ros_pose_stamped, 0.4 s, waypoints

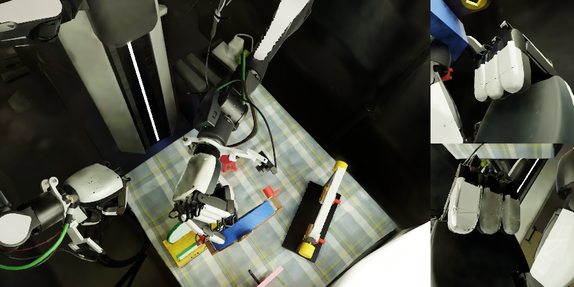R 305 -293 119, -37 -7 -93, 13 -99 3, 34, tips 45 102 68, 46 42 74, 24 75 6, 38 73 -9, 50 73 -26. L 524 -139 232, 54 -31 -79, 20 -86 47, 17, tips 39 -93 70, 39 -49 73, 23 -73 11, 38 -72 -3, 48 -73 -18. Camera 631 -245 924, -34 26 -90, 61 79 0
right_pose: {position: {x: 0.3048, y: -0.2927, z: 0.1193}, orientation: {x: 0.979, y: 0.059, z: -0.192, w: 0.026}}
right_gripper: {position: 0.0340}
right_thumb: {thumb_x: 0.0445, thumb_y: 0.1019, thumb_z: 0.0678}
right_index: {index_x: 0.0459, index_y: 0.0417, index_z: 0.0736}
right_middle: {middle_x: 0.0239, middle_y: 0.0755, middle_z: 0.0056}
right_ring: {ring_x: 0.0382, ring_y: 0.0729, ring_z: -0.0087}
right_little: {little_x: 0.0496, little_y: 0.0727, little_z: -0.0260}
left_pose: {position: {x: 0.5236, y: -0.1393, z: 0.2320}, orientation: {x: 0.930, y: 0.164, z: 0.251, w: 0.210}}
left_gripper: {position: 0.0166}
left_thumb: {thumb_x: 0.0388, thumb_y: -0.0930, thumb_z: 0.0703}
left_index: {index_x: 0.0390, index_y: -0.0492, index_z: 0.0727}
left_middle: {middle_x: 0.0231, middle_y: -0.0728, middle_z: 0.0114}
left_ring: {ring_x: 0.0381, ring_y: -0.0725, ring_z: -0.0035}
left_little: {little_x: 0.0477, little_y: -0.0731, little_z: -0.0183}

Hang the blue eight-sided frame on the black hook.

right_pose: {position: {x: 0.3048, y: -0.2925, z: 0.1192}, orientation: {x: 0.979, y: 0.059, z: -0.192, w: 0.026}}
right_gripper: {position: 0.0397}
right_thumb: {thumb_x: 0.0446, thumb_y: 0.1015, thumb_z: 0.0678}
right_index: {index_x: 0.0459, index_y: 0.0419, index_z: 0.0735}
left_pose: {position: {x: 0.5506, y: -0.1731, z: 0.1660}, orientation: {x: 0.893, y: 0.249, z: 0.240, w: 0.288}}
left_gripper: {position: 0.0000}
left_thumb: {thumb_x: 0.0388, thumb_y: -0.0931, thumb_z: 0.0703}
